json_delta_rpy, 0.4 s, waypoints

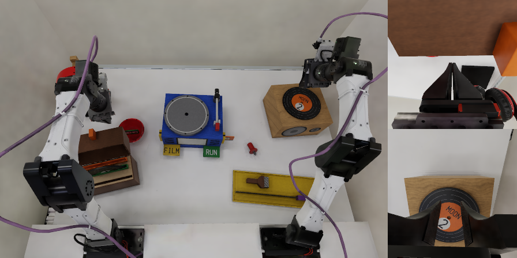R 544 -401 178, 58 5 -81, 8 -100 -1, 35. L 397 340 155, 27 5 -96, -21 98 -1, 0. Camera 35 49 887, 41 -2 -91, -1 -100 2

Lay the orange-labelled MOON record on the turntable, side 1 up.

{"right": {"position": {"x": 27.6, "y": 11.8, "z": -6.2}, "rotation": {"roll": -0.3, "pitch": -4.4, "yaw": 0.8}}, "left": {"position": {"x": -0.4, "y": 0.7, "z": 0.0}, "rotation": {"roll": 0.1, "pitch": 0.1, "yaw": 0.1}}}
